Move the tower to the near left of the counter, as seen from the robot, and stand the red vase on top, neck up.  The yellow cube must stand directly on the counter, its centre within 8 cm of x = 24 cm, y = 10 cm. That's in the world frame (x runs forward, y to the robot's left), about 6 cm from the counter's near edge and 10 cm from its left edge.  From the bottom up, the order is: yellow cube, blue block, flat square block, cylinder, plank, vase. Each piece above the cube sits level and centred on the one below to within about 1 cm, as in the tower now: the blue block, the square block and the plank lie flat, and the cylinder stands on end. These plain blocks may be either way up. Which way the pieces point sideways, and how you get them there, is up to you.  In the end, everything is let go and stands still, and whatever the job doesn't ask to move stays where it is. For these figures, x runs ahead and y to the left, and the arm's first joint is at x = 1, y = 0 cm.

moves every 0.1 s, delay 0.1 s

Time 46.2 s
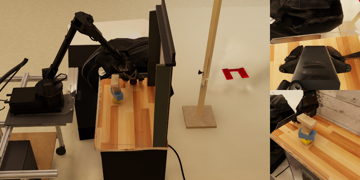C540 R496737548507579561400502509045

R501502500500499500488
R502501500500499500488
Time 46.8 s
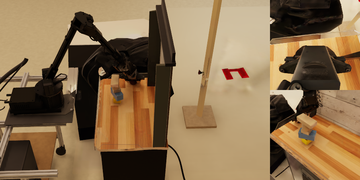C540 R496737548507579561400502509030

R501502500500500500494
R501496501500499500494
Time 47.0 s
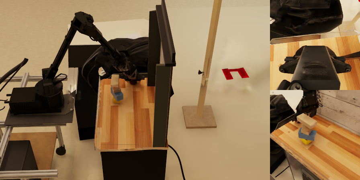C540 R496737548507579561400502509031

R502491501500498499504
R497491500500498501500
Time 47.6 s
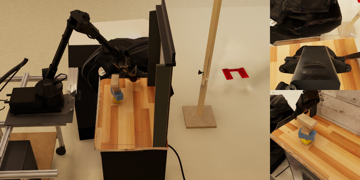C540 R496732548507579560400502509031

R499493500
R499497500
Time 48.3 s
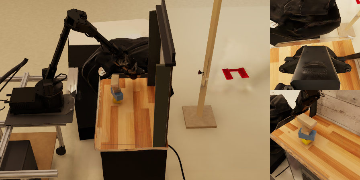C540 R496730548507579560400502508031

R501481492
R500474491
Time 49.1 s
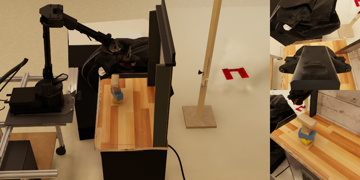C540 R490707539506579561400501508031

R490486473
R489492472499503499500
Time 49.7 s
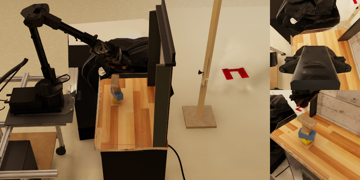C540 R481702524508580560401502511031

R492505483
R496503488
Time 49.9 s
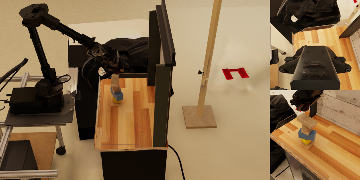C540 R480703522508580560401502512031

R499505492501502500500
R499507493
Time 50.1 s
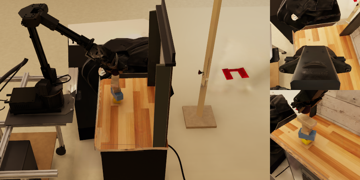C540 R479703520509580560401502511031

R500509493
R501508494500503501500
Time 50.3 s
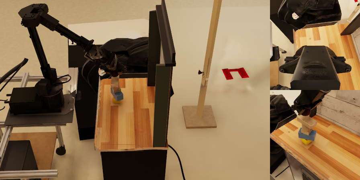C540 R478704520508580560401502511031

R501508496500503501500
R500509497
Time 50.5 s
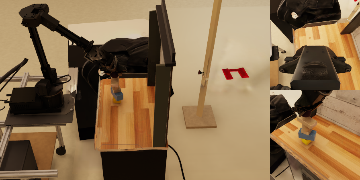C540 R478705519509580560401502512031

R501507497
R501505496
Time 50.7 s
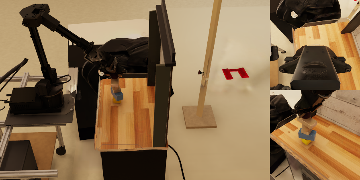C540 R478706519509580560401502512031

R501504496
R502504497
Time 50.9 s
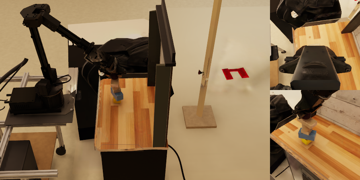C540 R478707519509580560401502512031

R502503497
R501502497
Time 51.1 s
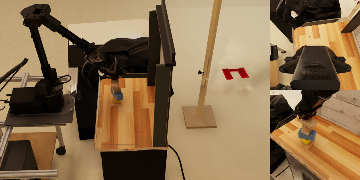C540 R478707519509580560401502513031

R501502497
R501502497
R501502497
R501502497
R501502497
R501502497
R501502497
R501502497
R501502498
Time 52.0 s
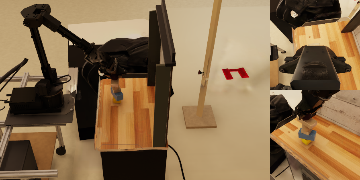C540 R479707519509580560401502513031

R501501498
hold
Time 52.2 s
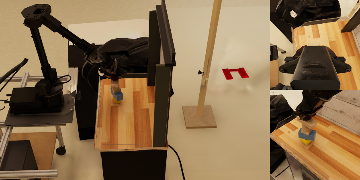C540 R479708518509580560401502513031

hold
R500501499500500500521
R500501499500500500521
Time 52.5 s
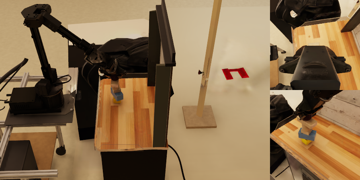C540 R479708518509580560401502513034

R500500500500500500513
hold
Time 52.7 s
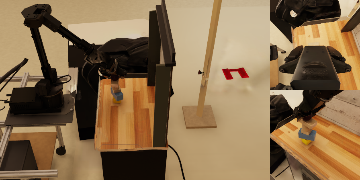C540 R479708518509580560401502513050

hold
hold
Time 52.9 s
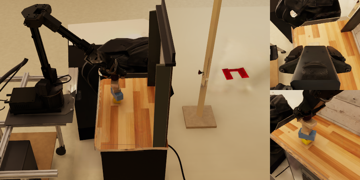C540 R479708518509580560401502513050

hold
R502495497500500499500
R504489495499500498500
R503486490
R500485488
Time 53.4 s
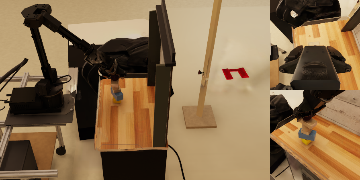C540 R478707518509579560401501513050

R500480481499500498500
R499476477499499497500
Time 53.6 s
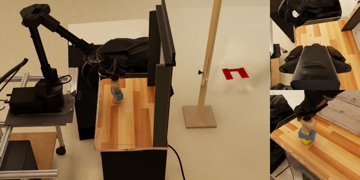C540 R477704514507579561401500512050

R499476475499500497500
R499478476
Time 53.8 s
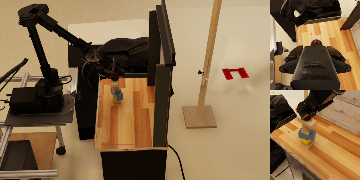C540 R477700510508579561401500513050

R500483482
R500488488
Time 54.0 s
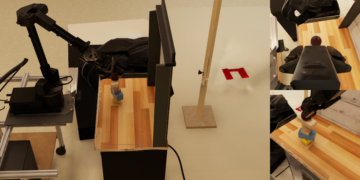C540 R477697506509579561401501514050

R500492493
R501495496
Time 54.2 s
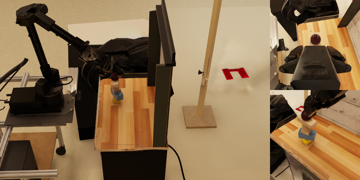C540 R476696505509579561401501514050

R501496498
R500496498
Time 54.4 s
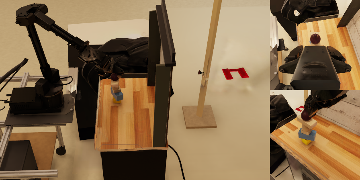C540 R477696505509579561401501514050

R500496498
R501496498
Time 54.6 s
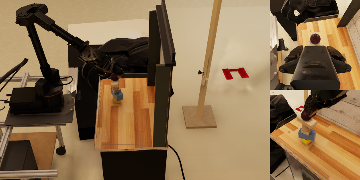C540 R476696505509579561401501514050

R501496499
R500496499
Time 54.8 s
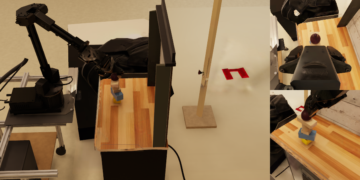C540 R477696505509579561401501514050

R500497498
R501496498
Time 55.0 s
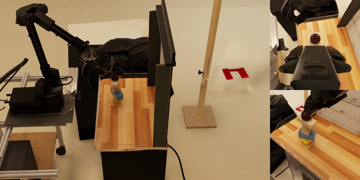C540 R477696505509579561401501514050

R501496499
R500496499
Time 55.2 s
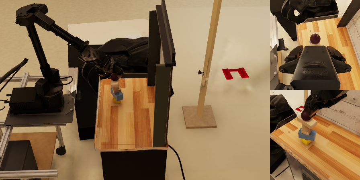C540 R477696505509579561401501514050

R500497498
R501497499
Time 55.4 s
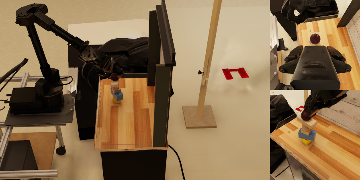C540 R477696505509579561401501514050

R501496499
R500497498
R501497498
R501496499
R500496499
R501496498
R501497498
R500497499
R500497499
done
